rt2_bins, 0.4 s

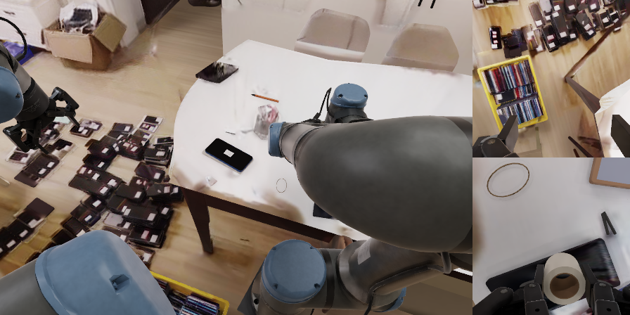R 47 -589 64, 0 0 -100, -8 -100 0, 38. L 594 -200 290, 5 -14 -99, -5 -99 14, 87. Camera -10 -6 818, 33 -53 -78, -85 -52 -1

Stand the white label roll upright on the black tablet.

0 112 133 127 128 128 128 255 128 128 128 128 128 128 0
